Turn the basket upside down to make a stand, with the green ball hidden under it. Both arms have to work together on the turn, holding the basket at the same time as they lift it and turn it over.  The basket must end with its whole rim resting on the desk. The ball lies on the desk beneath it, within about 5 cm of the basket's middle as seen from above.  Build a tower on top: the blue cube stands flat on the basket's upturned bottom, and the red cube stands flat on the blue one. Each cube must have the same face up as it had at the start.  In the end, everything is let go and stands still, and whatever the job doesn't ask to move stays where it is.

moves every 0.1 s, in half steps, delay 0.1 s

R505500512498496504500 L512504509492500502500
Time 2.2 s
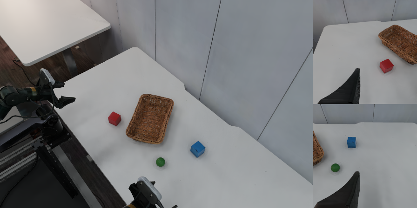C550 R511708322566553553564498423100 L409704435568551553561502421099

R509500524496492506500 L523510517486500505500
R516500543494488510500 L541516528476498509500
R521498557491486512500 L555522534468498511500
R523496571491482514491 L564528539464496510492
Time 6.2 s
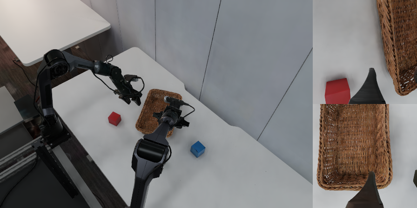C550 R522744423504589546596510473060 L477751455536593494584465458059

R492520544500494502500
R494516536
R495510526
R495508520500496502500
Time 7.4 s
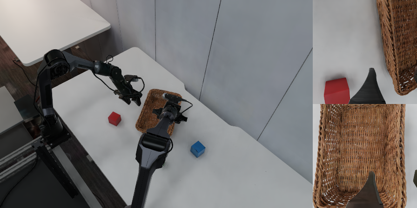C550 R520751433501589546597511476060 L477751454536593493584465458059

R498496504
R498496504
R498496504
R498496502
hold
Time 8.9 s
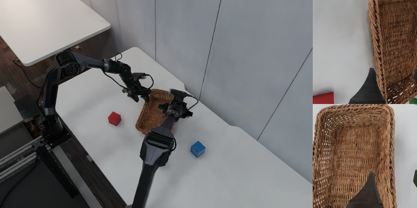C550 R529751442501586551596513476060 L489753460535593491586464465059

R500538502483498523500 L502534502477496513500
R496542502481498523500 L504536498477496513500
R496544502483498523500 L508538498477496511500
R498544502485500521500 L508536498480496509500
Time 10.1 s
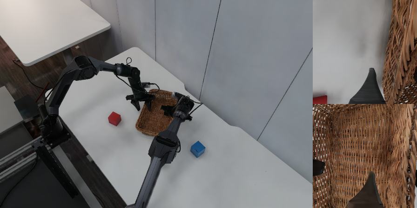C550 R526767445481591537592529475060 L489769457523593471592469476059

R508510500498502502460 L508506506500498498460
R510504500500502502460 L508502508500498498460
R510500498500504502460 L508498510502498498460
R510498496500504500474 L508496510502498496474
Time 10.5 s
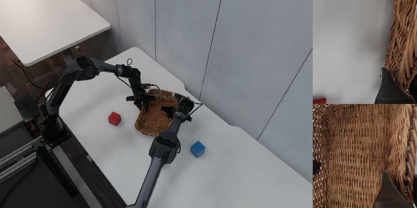C550 R527768445481591536592529475014 L489770457522593470592470476013

R502498498500502502486 L508494508502498496487
R502498498500502500486 L508494508502500496487
R502498498500502500486 L506494506502500496487
L506494506
L506496506
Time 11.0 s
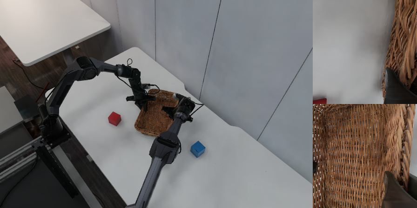C550 R527768445481591537592529475014 L489770457522593470592470476013

L506496506
L506496504
L506496504
L504496504
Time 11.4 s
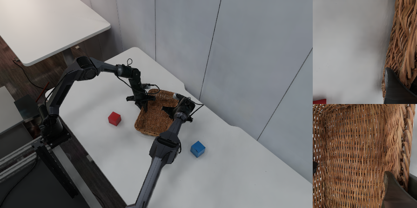C550 R527768445481591537592529474014 L489770457523593470592470476013

L504496502
L502496502
L502498502
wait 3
R498488498 L500486500
R496476498 L498474500
R496452498504500496490 L500452500506500496490
R498432498508502492490 L500436500508500492490
R504410500517500485490 L506418506517500487490
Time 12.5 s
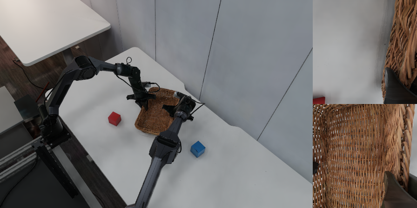C550 R528762445483590540592529473014 L491764457526592472591467475013

R508396506523500477490 L511408513525500481490
R516386511529500469490 L519402519531500475490
R521380513534500465490 L525400523535500472490
R523382513536500464490 L529402525537500470490
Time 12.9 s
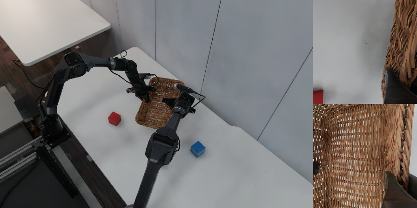C550 R531743446495585553594521475014 L494748460538591485585459467013

R525384513536500464490 L531404525539500468490
R525386513536500462490 L531408525539500468490
R523388513536500462490 L533408527537498468490
R523390513536502462490 L533408527538498466490
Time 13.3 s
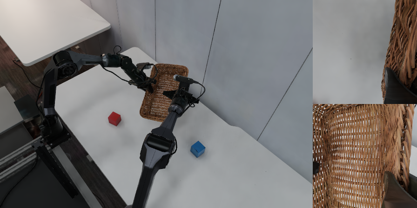C550 R535723448511571569597508477014 L500733464555584502576452457013

R522390511536502462490 L533408525540500466490
R520390511538502462490 L531408525540500466490
R520390509538502462490 L533406523540500466490
R518392507538500460490 L531406523540500466490
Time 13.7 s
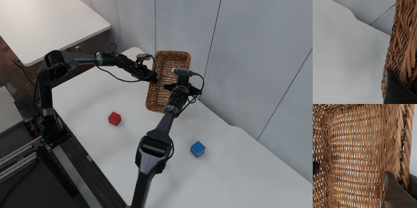C550 R538705449524552582597494475014 L506718468569570518566448446013

R518392505538500460490 L531406521538498466490
R516392505538500460490 L529404519538500464490
R514392503538502458490 L529404519538500464490
R512394503536502458490 L527404519540500464490
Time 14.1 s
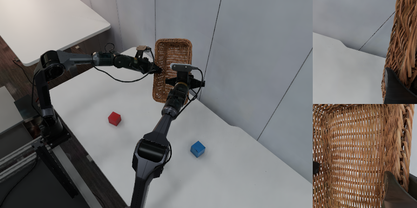C550 R541689450533529590594482472014 L511703472581550530556449435013

R510394500536502458490 L527404517540500464490
R508396498536502458490 L525404515538500462490
R508398496536504456490 L525404515538502462490
R506400494538504456490 L525406513540504462490
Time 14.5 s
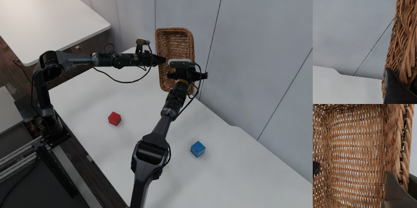C550 R543673450536504593589471466014 L516688475588527539547453425013

R506402494538504456490 L526408511540504462490
R502408492538502456490 L526412509540502462490
R500412492536502456490 L524414507538502464490
R498416492536502458490 L520418507538502464490
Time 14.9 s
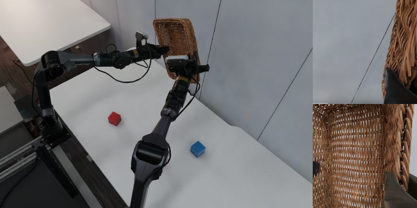C550 R543659449535477591582461458014 L520674477591500541538461416013

R494418492536502458490 L518418503538502464490
R492420490538504456490 L514418501540504464490
R489424485538504456490 L510420498540504464490
R485426483538504456490 L506422494540504464490
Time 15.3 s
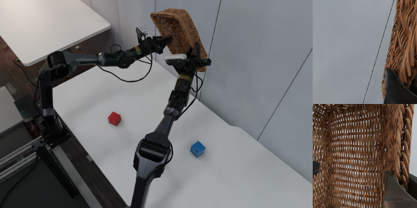C550 R543647448529453583573454449014 L522660479589474538530471409013

R481430481536504456490 L502424490540504464490
R477434477536504458490 L499426488538504464490
R475436475536506458490 L497428484538504464490
R471442471536506458490 L493432480540502464490
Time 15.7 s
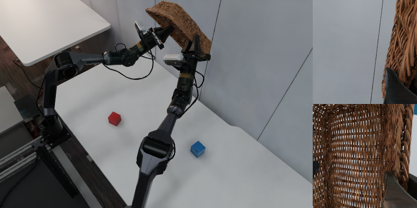C550 R539634444516430570561451438014 L522645478580446528524486404013

R469446469536506458490 L489434477540502466490
R467452469534506459490 L487440473537502468490
R467456469534506463490 L485446473535502472490
R469466473527504467490 L487458473531502475490
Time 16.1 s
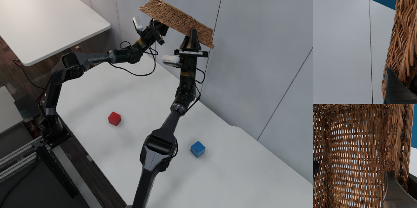C550 R535627440503418557552453429014 L519635475569429517522498402013

R475474475523506473490 L489466475527502479490
R485486483515502483490 L495486480520502491540
R496494490506500490490 L501500484516502501540
R504498492500496498490 L507510482518502509540
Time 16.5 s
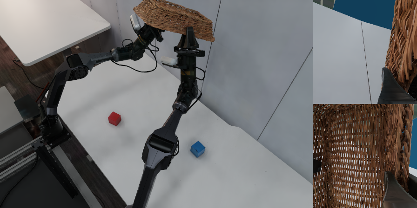C550 R532624437495414550546453424014 L516628472560421507522508403041

R509490482500492500490 L511516480519504513540
R511484474498484504490 L509512472527506517540
R511476468498480506490 L504508466531508517528
R510472462498476506490 L500506458537510522511
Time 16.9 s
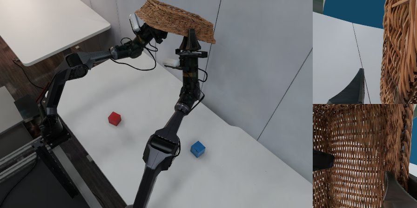C550 R534626437495416553551452429014 L516628469565424496521523405096

R510470460498472506490 L496504452541512524500
R506470462496470506490 L494504444543514528500
R502472462494466506490 L491506440543514530500
R496470466492464504490 L489506435541514534500
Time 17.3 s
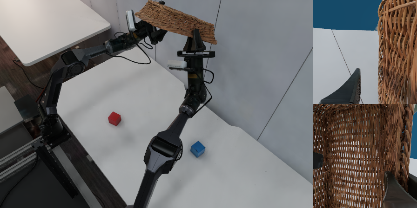C550 R537623433491418556563452439014 L513626460571434475513548413098

R489470468490462504490 L487506435536514536500
R489474473494472502490 L494510456523510527500
R483472475496474500490 L496512464517508527500
R481470475496476500490 L497514470513506525500
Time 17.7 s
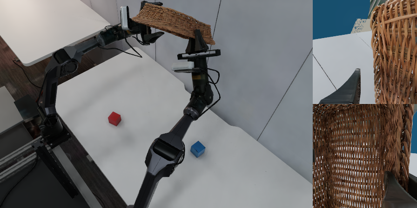C550 R537622431485422560573450454014 L510624450576449459502564423098

R479468475496476500490 L497514470511506527500
R483468475500482498490 L499514480507504520500
R485468475502486498490 L501512486503504518500
R485470477502486498490 L502514490501502518500
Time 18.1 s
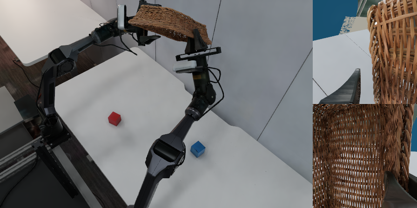C550 R535621430480424562578449463014 L507624445578458453494570429098

R485472479500486498490 L504514490501502518500
R485472479500488498490 L504512490501502516500
R487474479502490498490 L504512494499500514500
R487474479502490498490 L504512494499500514500
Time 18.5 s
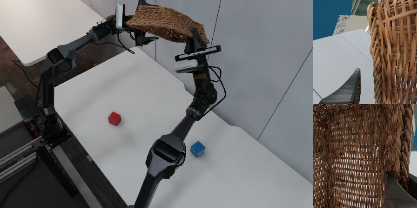C550 R534620429476426563580448469014 L506623443579464450490572432098

R487474479502488498490 L504512494499500514500
R487474479502490498490 L506514496497502514500
R489474479504492498490 L508514500495500512500
R491476482504496498490 L510516504495500512500
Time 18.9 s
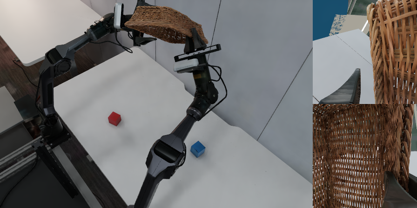C550 R533620429474427563581448473014 L505623441579467448487573433098

R493476482506496498490 L512516507496498510460
R493476482506496498490 L512516507496498510460
R495478482506496498490 L512516509494498510460
R495482486504498498490 L512514509494498508460
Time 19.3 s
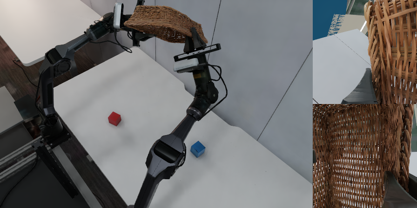C550 R532619428474427563581448473014 L505622440579467448486573434069

R497484486 L512516511494498508460
R499486488 L512516511496498508460
R497486488 L512516511496498506490
R496488490 L510514508496498506490
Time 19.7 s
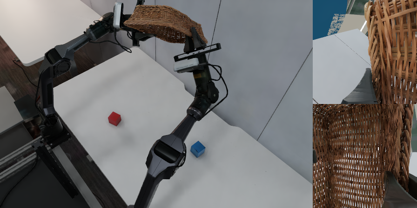C550 R533619428473427563581448474014 L505622440579467448486573433069

R496488490 L510514508498498506490
R496488490 L510514508
R496490492 L508512508
R496490492 L508512506
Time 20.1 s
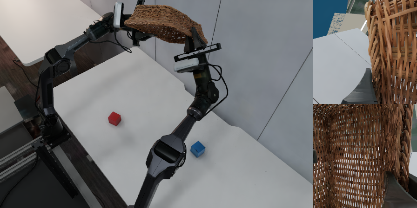C550 R533619428473427563581448474014 L505622440579467448486572432069

R496490492 L506510506
R496490492 L506510504
R496492494 L504510504
R496492494 L504510502
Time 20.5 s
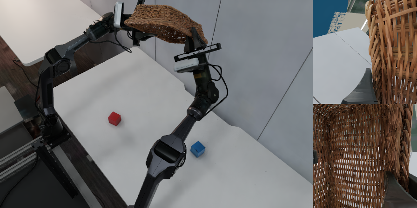C550 R533619428473427563581447474014 L505622441580468449486571432069

R498492494 L504510502
R496494494 L502508502
R498494494 L502508502
R498494496 L502508502
R498494496 L502508500
R498494496 L502506500
R498496496 L502506500
R498496496 L502506500
R498496496 L502506500
R498496496 L502506500
R498496496 L502506500
R498496498 L502506500
R498496498 L502506500
R498496498 L502506500
L502506500
L502506500
L502506500
L502506500
R500498498502498500527 L502506500
R500498498502498500527 L502506500
R502504502500500502520 L502506500
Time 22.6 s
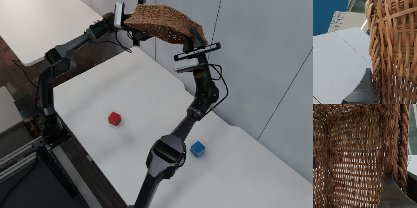C550 R530614424470424557580447472037 L507625442581469450482568429068

R515528525490504506500 L492488496506498492490
R523534531488504505500 L490484494508498490490
R523532529488504505500 L490484494508498490490
R519528525490504506500 L490484492506500492490
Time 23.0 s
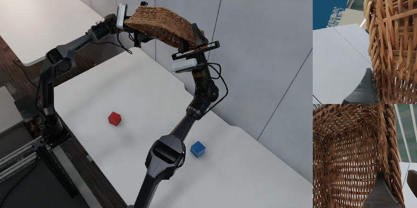C550 R529614424469424557580447472040 L507626442581469450483569430068

R517528525490504506537 L488480497504498492490
R515528523490504504537 L484478503504498494490
R511534525490502502523 L475464511502496492490
R505544530486502501505 L467444515501494488490
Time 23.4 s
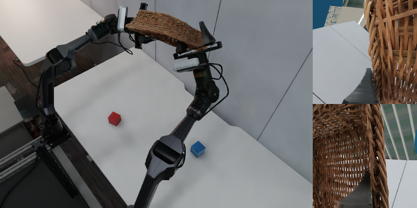C550 R532613424473423558581449471076 L508630444583474450483574434068

R504552534484502501500 L453428526501490484490
R506556534484502501500 L442412537501486480490
R523558529480508503500 L444422538503480478490
R539558520476514507500 L453436532505476480490
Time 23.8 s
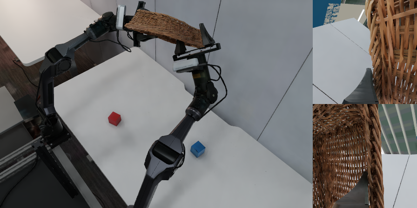C550 R532618427475426562583450474077 L505629449585475453487577437067

R558560509471520511500 L467470521509472482490
R576560499469526517500 L481496519509470486490
R591562490469532519500 L487516517511468488490
R601556478471534521500 L491528516512468491490
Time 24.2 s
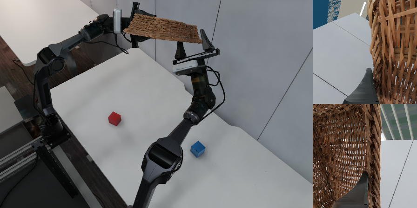C550 R535627429484436575584451477078 L504634449589477461496582442067

R597540470479532517500 L489520514512472493490
R602530460483534519500 L491528514514474495490
R608524453485536519500 L491542514514474499490
R616522447485540519500 L493554514516474501490
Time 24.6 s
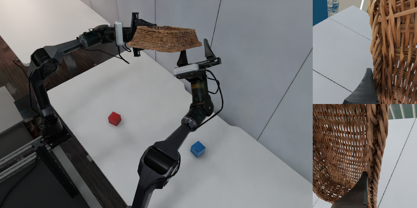C550 R539637430494447585586453477079 L505642446592478467502586449067

R621520443485542521500 L495568514518474505490
R627516438487544521500 L497578514518472509490
R631510432487546521500 L499586514518472511490
R625490429495542516500 L499570526512474511490
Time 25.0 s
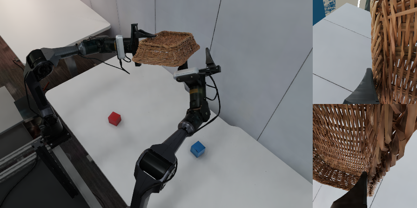C550 R542647430504460592587457477079 L505651441594480471506591458066

R625484427497544516500 L501578526511474515490
R629488426495548518500 L501592518517474519490
R629486430495546516500 L503586522519476519490
R627478432499544514500 L503576526523480517490
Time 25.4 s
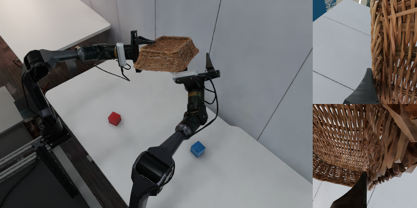C550 R542650428509465593588460477080 L505655440595479478508588454066

R627470434502542510500 L501566526525484517490
R627468434504540508500 L501564524527484517490
R627468434504540508500 L501564524527484517490
R627468434504540508500 L501564524527484517490
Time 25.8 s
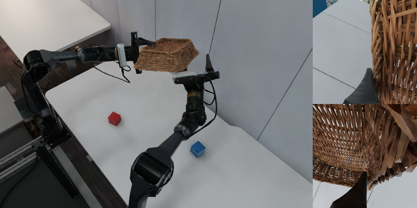C550 R542650428510466594588460476080 L505655441595479478509588453066

R627466434504540508500 L501564522527484517490
R627466434504540508500 L499564522529486517490
R627466434504540508500 L499564522529486517490
R625466433504540508500 L499564522527486517490
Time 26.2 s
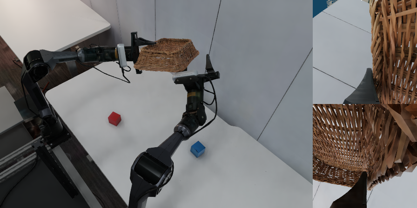C550 R542650428510466594588460476080 L506655441595479479509588453066

R625466433504540508500 L499564522527486517490
R627468434504540508500 L499564522529486517490
R625468433504540508500 L499564522529486517490
R500500500500500500500 L500500500500500500490
hold
R514494493 L500508500
R516492491 L502508502
R516494493 L502510502
R519504487 L500504504
R519514481 L500500506
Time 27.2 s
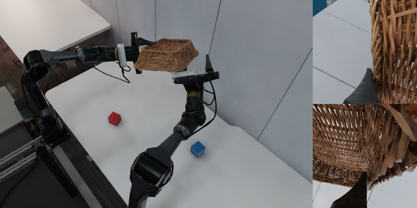C550 R542651428511467594589461476079 L505656441595479479508587452066

R519528475 L500492508
R521538471 L499484514
R526542465 L499472520
R530540465502506498500 L497462524498494496490
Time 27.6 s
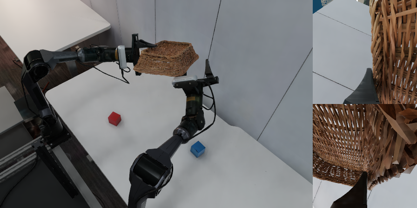C550 R542656425511466594589461476079 L506659439596484475503590456066

R531536467500508498500 L495452530494494494490
R531532471500508498500 L493446532490492492490
R537528474498510498500 L492442536488490489490
R541528476498510498500 L490440538488490489490
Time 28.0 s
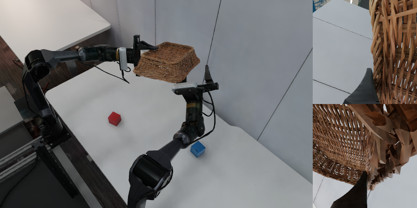C550 R541658422510465593589461476079 L507660438595487473500591459066

R545528476498512500500 L490436540488490489490
R549530474496512502500 L488434542487488487490
R553530472496514502500 L486434543487488487490
R555532472496514502500 L486432545487486487490
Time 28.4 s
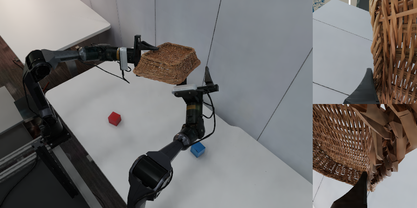C550 R542658421510464593588460475079 L507660437595488471499591460066

R555532474496514502500 L486430547487486487490
R555532476494514502500 L486432549487486485490
R557530479494514504500 L486432551487484485490
R557530481494514504500 L484432551487484485490
